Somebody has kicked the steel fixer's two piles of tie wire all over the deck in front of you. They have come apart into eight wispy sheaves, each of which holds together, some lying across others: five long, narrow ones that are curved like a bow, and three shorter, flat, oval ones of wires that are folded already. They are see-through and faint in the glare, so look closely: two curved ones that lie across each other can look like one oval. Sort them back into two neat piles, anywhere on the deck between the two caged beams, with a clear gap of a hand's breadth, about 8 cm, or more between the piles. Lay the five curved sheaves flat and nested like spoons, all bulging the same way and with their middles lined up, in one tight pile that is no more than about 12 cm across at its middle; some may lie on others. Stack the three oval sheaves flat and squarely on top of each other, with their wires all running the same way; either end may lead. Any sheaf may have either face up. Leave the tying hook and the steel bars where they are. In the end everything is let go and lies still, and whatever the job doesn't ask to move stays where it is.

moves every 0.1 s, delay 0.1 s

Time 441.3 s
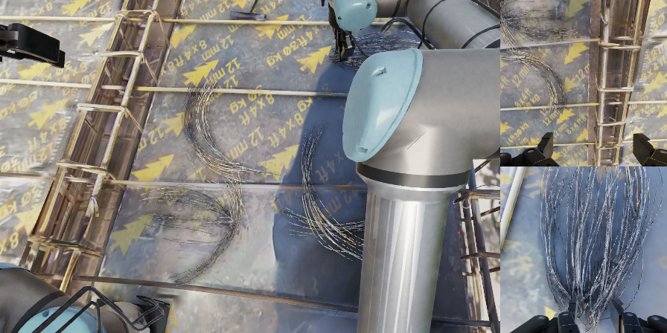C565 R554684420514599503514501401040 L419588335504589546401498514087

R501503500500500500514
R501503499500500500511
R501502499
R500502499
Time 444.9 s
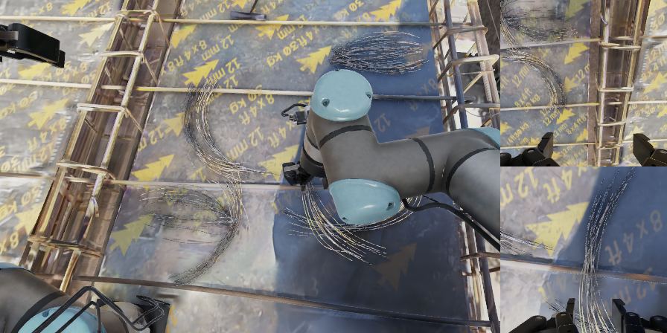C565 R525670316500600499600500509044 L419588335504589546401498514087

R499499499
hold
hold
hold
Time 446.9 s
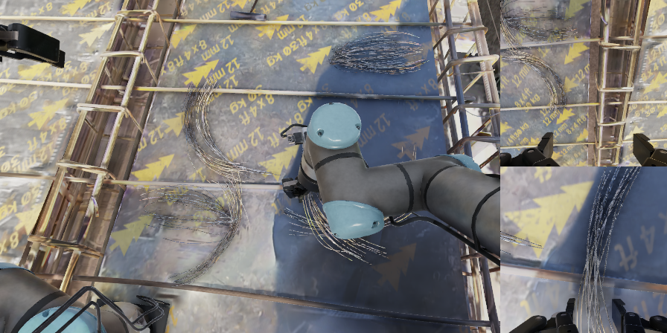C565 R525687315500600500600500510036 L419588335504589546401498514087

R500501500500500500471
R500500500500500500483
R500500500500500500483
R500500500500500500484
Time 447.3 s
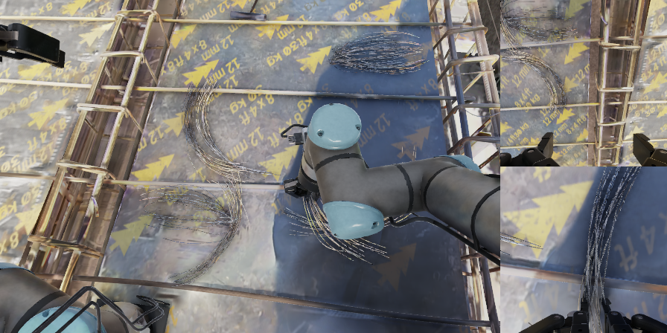C565 R525688316500600500600500510016 L419588335504589546401498514087

R500484500
R500468500
R500451499
R499438501
R499449500
R499463500
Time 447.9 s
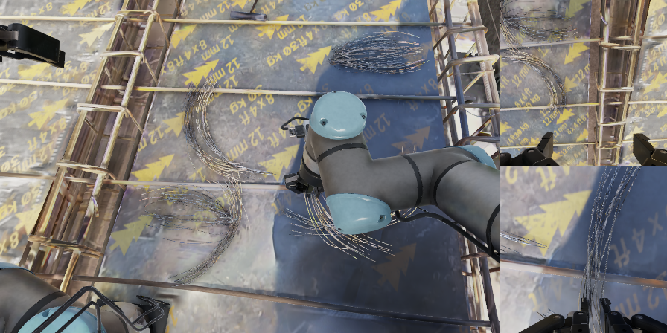C565 R526677315500600499600500510016 L419588335504589546401498514087

R500477500
R500487500
R500493500
R499496500
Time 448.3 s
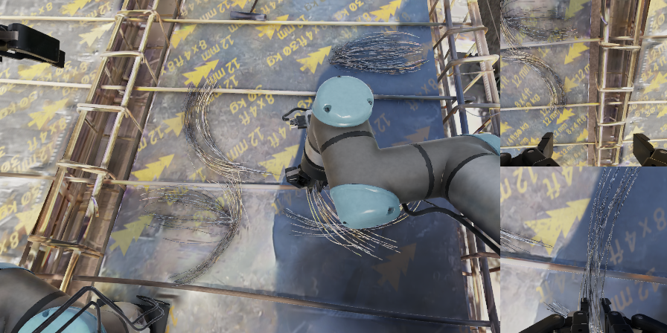C565 R526672315500600500600500510016 L419588335504589546401498514087

hold
hold
hold
hold
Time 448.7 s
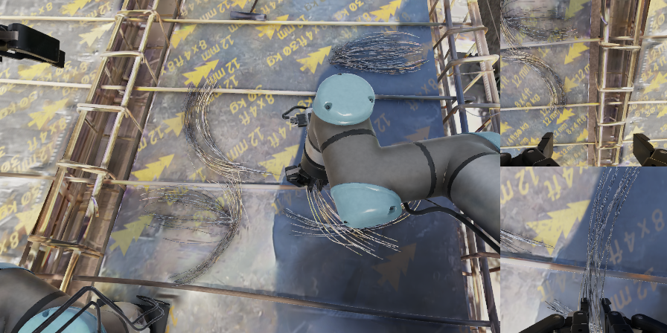C565 R525671315500600500600500510016 L419588335504589546401498514087

hold
hold
hold
hold
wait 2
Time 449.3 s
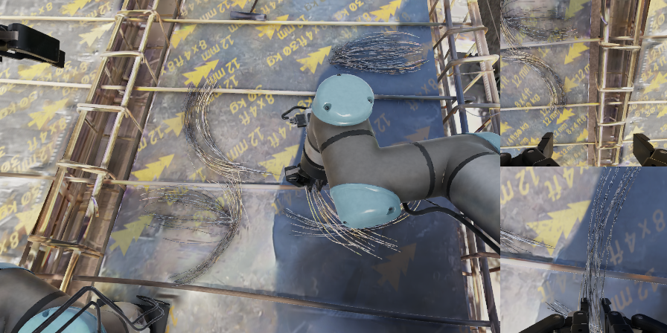C565 R525671316500600500600500510016 L419588335504589546401498514087

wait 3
R498500509501490500490
R496500518501479500490
R491500535502460500490
R487499549503444500490
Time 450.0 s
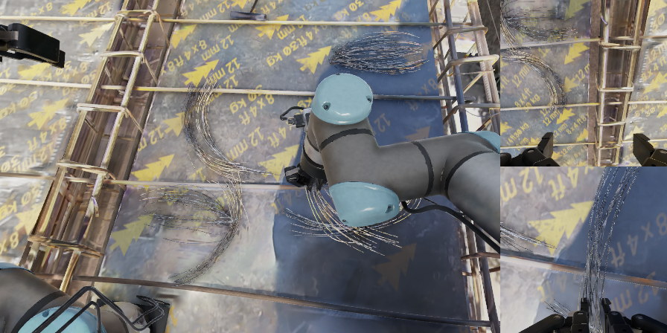C565 R525671317500600500599500517016 L419588335504589546401498514087

R483499560504431500490
R481499567505423500490
R480506568505423499490
R480513567505424499490
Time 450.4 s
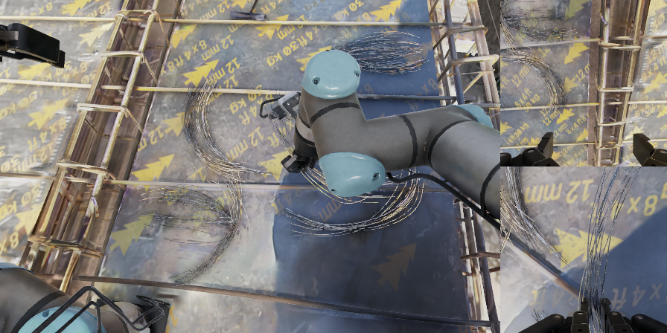C565 R521671332499600503571499571016 L419588335504589546401498514087

R485528552505441499490
R489541538504457499490
R493545523502474500490
R496546513501486500490
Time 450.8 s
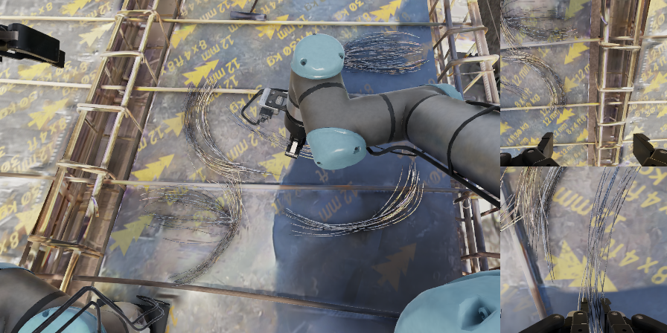C565 R518677343498600505534496594016 L419588335504589546401498514087

R498537507501493500490
R499530503500497500490
R499520501
R499512500
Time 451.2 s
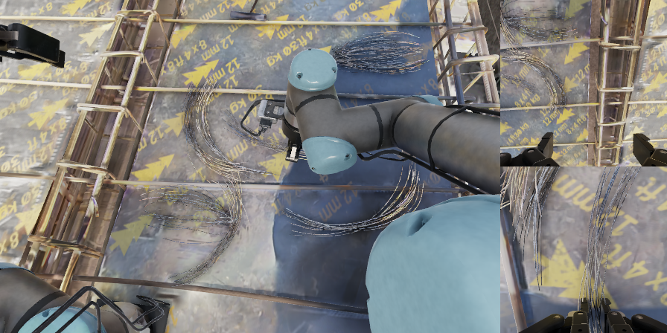C565 R517687345497600506525495597016 L419588335504589546401498514087

R499507500500500500514
R500504500500500500513
R500502500500500500513
R500501500500500500513
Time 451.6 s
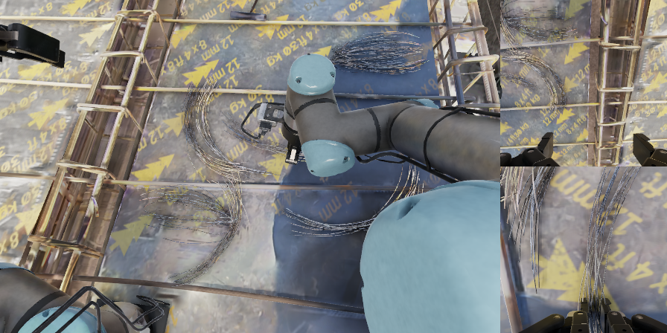C565 R517689345497600506525495597023 L419588335504589546401498514087

R500500500500500500506
hold
hold
R500486500
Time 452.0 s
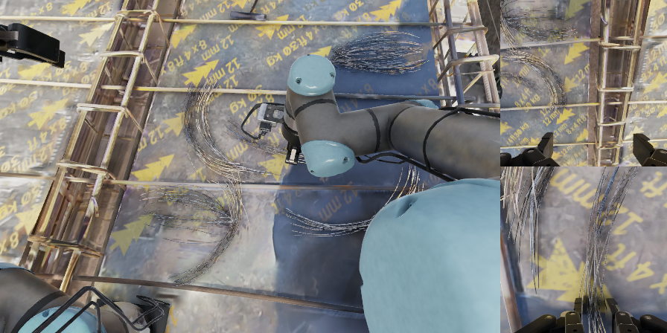C565 R517689345497600506525495597029 L419588335504589546401498514087

R500473499
R498450494500496500500
R495431489501493500500
R480436470500479498508
R466446452500465497508
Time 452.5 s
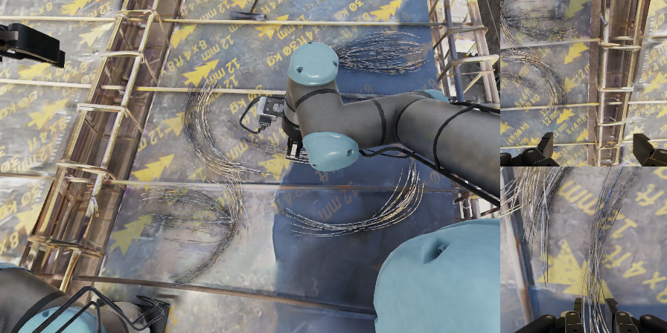C565 R517680344497600505522496597029 L419588335504589546401498514087

R454464436500452497511
R445478426499444496511
R441489419499439496507
R439494417498437496506
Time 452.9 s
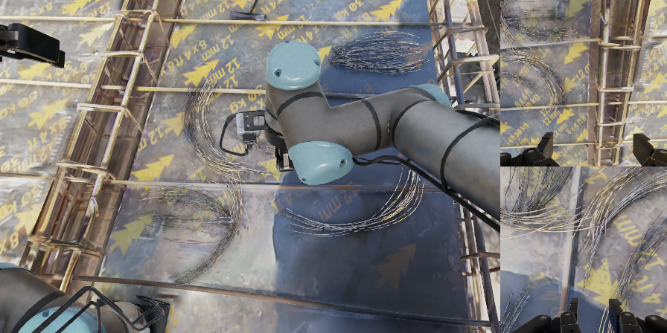C565 R506670331498600504487496599038 L419588335504589546401498514087

R439497417498437497506
R440498417498437497506
R445498425498443498505
R451499432498449498505
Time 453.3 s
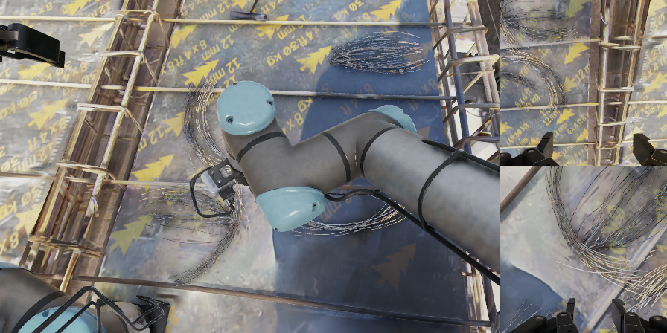C565 R489669308499600501434498575045 L419588335504589546401498514087

R461499446499459499500
R470499458499468499500
R481499473499479500500
R489499484500487500500
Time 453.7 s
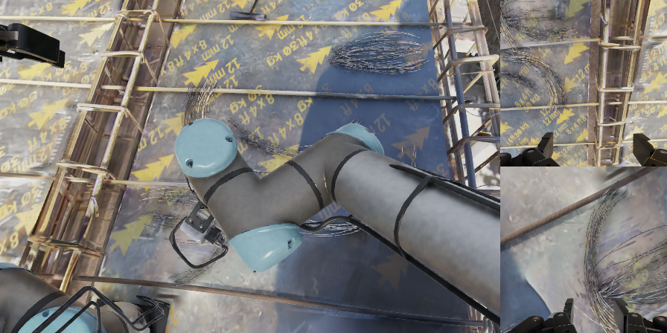C565 R481669297500600500414500552048 L419588335504589546401498514087

R494498491500493500500
R497498496500497500500
R498498498
hold
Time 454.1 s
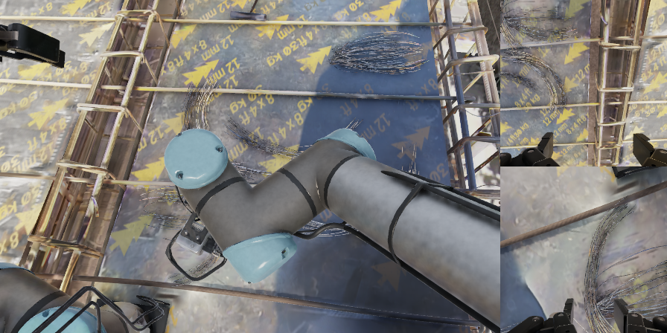C565 R479669294500600500411500545048 L419588335504589546401498514087

hold
hold
hold
hold
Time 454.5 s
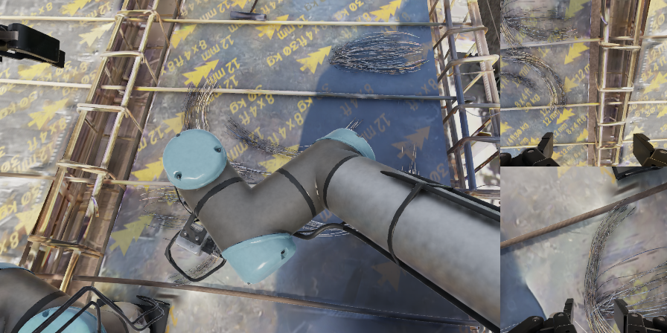C565 R479668294500600500410500544048 L419588335504589546401498514087

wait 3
R501512500
R501523500
R501536500
R501545499
R501546499
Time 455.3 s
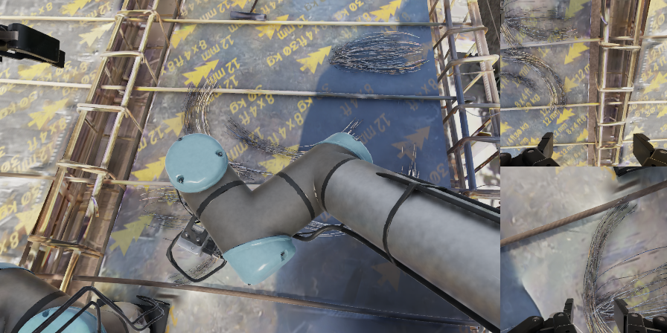C565 R478674294500600500410500544048 L419588335504589546401498514087

R501543499
R501535499
R501528499
R501519499
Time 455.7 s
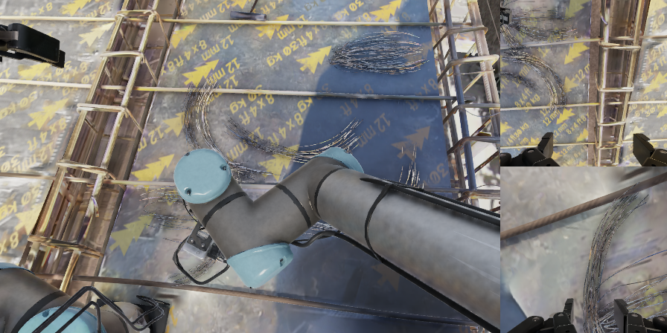C565 R478682294500600500410500544048 L419588335504589546401498514087

R501513500
R501508500500499500460
R501505500500499500460
R501504499500499500460
